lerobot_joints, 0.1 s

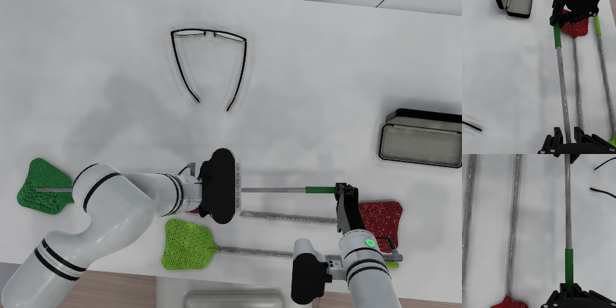R joints 38 87 -146 -110 -156 -78 171, 347 -186 87, 44 -2 -90, 90 0 44, 12. L joints -61 -105 119 50 104 74 -125, 347 32 83, -11 -34 -93, -99 1 11, 25. Camera 454 -5 860, -5 2 -100, 1 -100 -2
{"right_j1.pos": 38.1, "right_j2.pos": 86.8, "right_j3.pos": -145.7, "right_j4.pos": -110.4, "right_j5.pos": -156.1, "right_j6.pos": -77.9, "right_j7.pos": 170.9, "right_grip.pos": 19, "left_j1.pos": -61.4, "left_j2.pos": -104.8, "left_j3.pos": 119.4, "left_j4.pos": 49.6, "left_j5.pos": 103.5, "left_j6.pos": 73.7, "left_j7.pos": -125.0, "left_grip.pos": 40}

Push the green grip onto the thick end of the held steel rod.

{"right_j1.pos": 38.1, "right_j2.pos": 86.8, "right_j3.pos": -145.6, "right_j4.pos": -110.6, "right_j5.pos": -155.9, "right_j6.pos": -78.1, "right_j7.pos": 170.8, "right_grip.pos": 8, "left_j1.pos": -61.4, "left_j2.pos": -104.7, "left_j3.pos": 119.5, "left_j4.pos": 49.5, "left_j5.pos": 103.5, "left_j6.pos": 73.8, "left_j7.pos": -125.2, "left_grip.pos": 36}
